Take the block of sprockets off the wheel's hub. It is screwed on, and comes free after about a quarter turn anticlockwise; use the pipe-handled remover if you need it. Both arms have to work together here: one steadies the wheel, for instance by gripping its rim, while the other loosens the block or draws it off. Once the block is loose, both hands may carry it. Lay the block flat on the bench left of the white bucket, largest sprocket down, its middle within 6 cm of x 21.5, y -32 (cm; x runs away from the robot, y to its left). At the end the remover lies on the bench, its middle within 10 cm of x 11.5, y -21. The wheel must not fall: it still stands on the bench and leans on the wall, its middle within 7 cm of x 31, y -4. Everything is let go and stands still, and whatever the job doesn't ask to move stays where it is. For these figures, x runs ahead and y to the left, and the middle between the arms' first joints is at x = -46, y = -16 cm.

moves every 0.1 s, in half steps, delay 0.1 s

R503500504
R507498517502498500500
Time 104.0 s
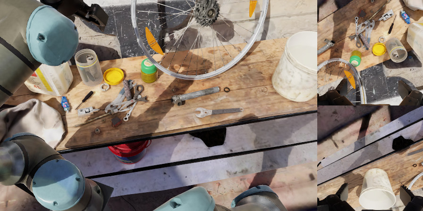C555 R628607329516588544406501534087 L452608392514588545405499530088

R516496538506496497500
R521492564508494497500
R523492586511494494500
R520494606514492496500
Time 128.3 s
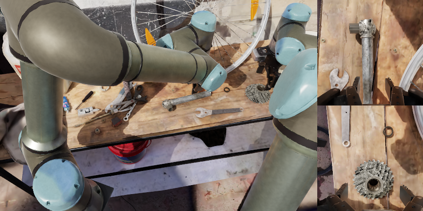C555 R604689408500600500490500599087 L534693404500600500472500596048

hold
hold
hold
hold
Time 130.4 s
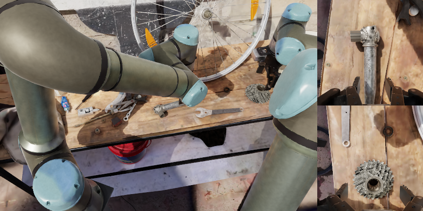C555 R604689408500600500490500599087 L520698395500600500468500595048

L476506487
L476506487502498498500
L487512492
L493518497
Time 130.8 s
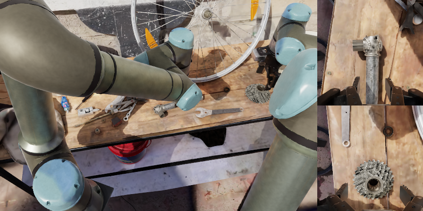C555 R604689408500600500490500599087 L516700393500600500466500594048

L498524500
L498526500
L498516500
L498514500
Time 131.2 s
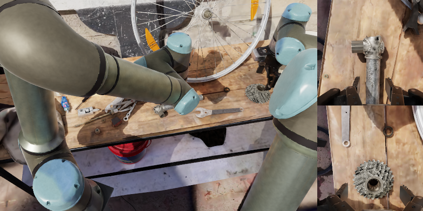C555 R604689408500600500490500599087 L516704393500600500466500594048

L498516500
L498518500
L498510500
hold
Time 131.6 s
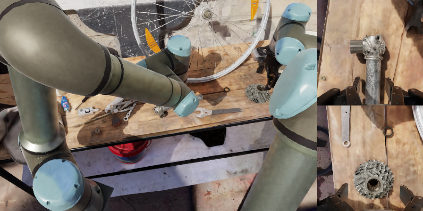C555 R604689408500600500490500599087 L516706392500600500466500594048

L498500500500500500460
L498500500500500500460
L498500500500500500460
L500500500500500500469
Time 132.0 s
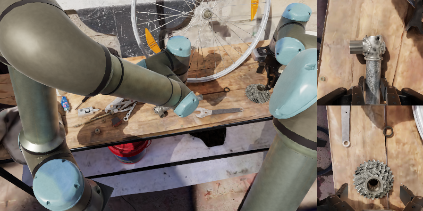C555 R604689408500600500490500599087 L516706392500600500466500594029

L500488500500500500475
L500478500500500500475
L500468502500500500475
L502468502
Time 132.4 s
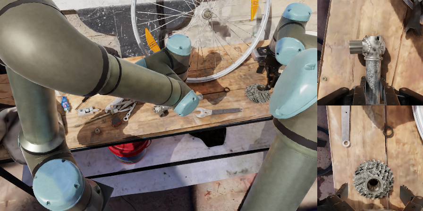C555 R604689408500600500490500599087 L515704392500600500466500594026

L502468502
L502468502
L504478501
L504488501
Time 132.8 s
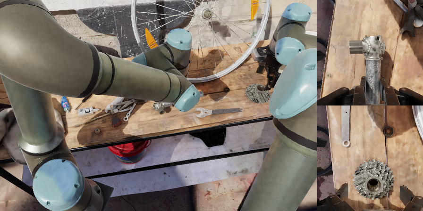C555 R604689408500600500490500599087 L515699392500600500466500594026

L502496502
L502496502
L502496502
hold
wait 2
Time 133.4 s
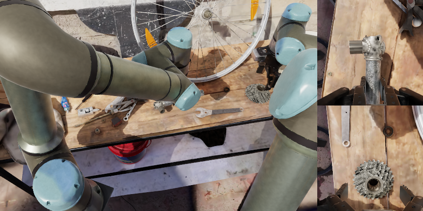C555 R604689408500600500490500599087 L516698393500600500466500594026

hold
L522500509500506500490
L573500530500524500490
L637506551500548500490
L674514559500562500490
L667522550500558502490
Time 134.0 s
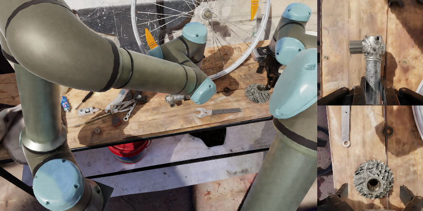C555 R604689408500600500490500599087 L527698398500600500479500598026

L618520533500542502490
L555514514498520502490
L510508503
L500504498
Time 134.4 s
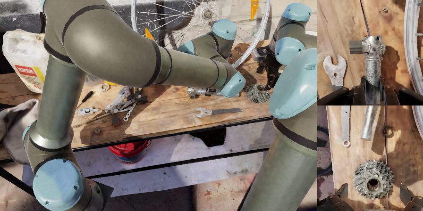C555 R604689408500600500490500599087 L551701405500600500508500600026

L498504500
hold
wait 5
L500510500
L500520500
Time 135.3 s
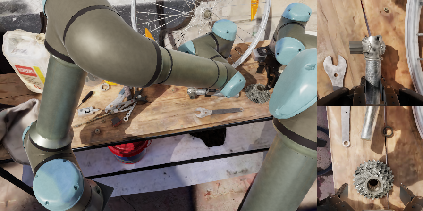C555 R604689408500600500490500599087 L551701405500600500508500600026

L500528498
L498528498
L500518498
L500508500
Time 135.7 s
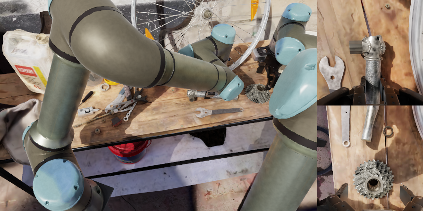C555 R604689408500600500490500599087 L551705405500600500508500600026

L500502500500500500522
L500500500500500500522
L500500500502500500522
L500500500500500500515
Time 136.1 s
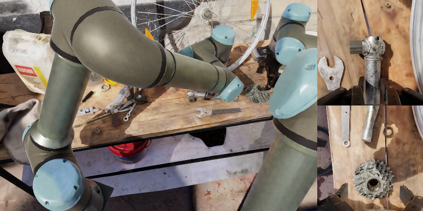C555 R604689408500600500490500599087 L551706405500600500508500600039

L500488500
L500476498
L500470500502500500540
L500468500502500500540
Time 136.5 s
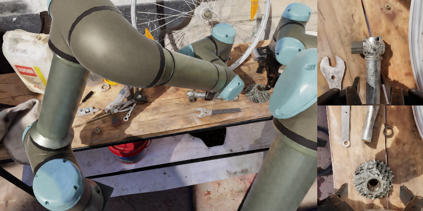C555 R604689408500600500490500599087 L551704405499600499508501600048

L502468502502500500540
L500468500500500500528
L502468500500500500515
L500468500
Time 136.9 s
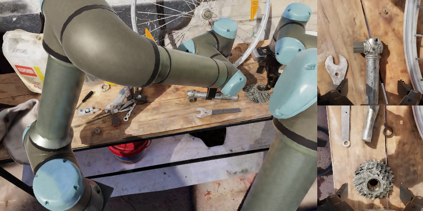C555 R604689408500600500490500599087 L551699405499600500508500600087

L502468500
L500468500
L500468500
L500468500
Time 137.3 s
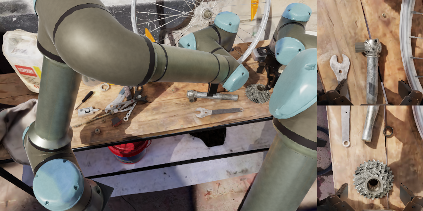C555 R604689408500600500490500599087 L551693405499600500508500600088

L502480500
L502490500
hold
hold
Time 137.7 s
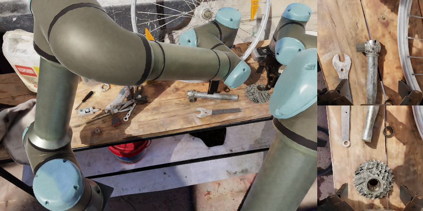C555 R604689408500600500490500599087 L551690405499600500508500600088

hold
hold
hold
hold
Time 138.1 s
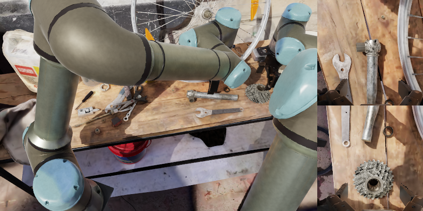C555 R604689408500600500490500599087 L551690405499600500508500600088

hold
hold
hold
hold
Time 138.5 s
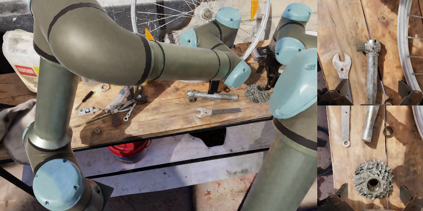C555 R604689408500600500490500599087 L551690405500600500508500600088

hold
hold
hold
hold
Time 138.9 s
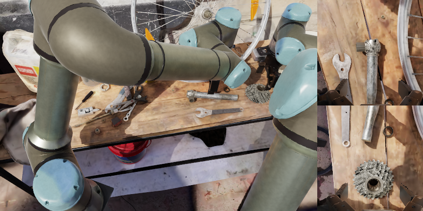C555 R604689408500600500490500599087 L551690405500600500508500600088

done
